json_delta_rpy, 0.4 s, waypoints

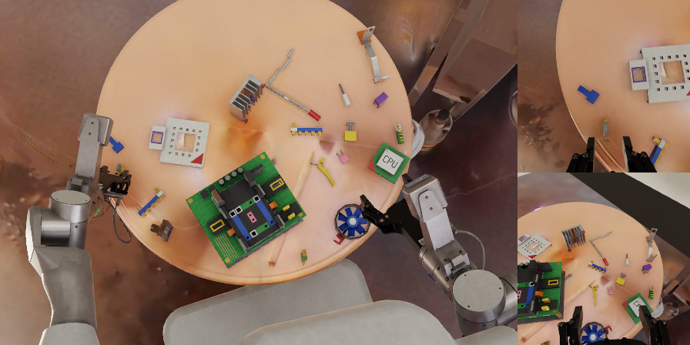R 259 -233 234, 80 12 -59, 16 -99 1, 70. L 471 205 67, 43 -25 -87, -49 -87 0, 33. Camera 113 32 1304, 22 -7 -97, -30 -95 0

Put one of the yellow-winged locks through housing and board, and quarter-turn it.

{"left": {"position": {"x": 19.8, "y": -5.4, "z": -32.3}, "rotation": {"roll": 0.0, "pitch": -0.1, "yaw": 0.1}, "grip": 0.17}}
